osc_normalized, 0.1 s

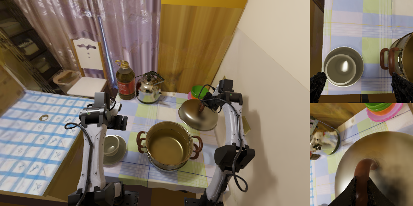R 498 -215 298, 62 26 -74, -25 -83 -49, 14. L 271 271 307, 49 -1 -87, -1 -100 1, 94. Camera -99 53 870, 69 4 -72, 9 -100 3

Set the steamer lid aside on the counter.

[0.044, -0.029, -0.080, 0.004, -0.017, 0.064, 1.00, 0.000, 0.000, 0.000, 0.000, 0.000, 0.000, -1.00]
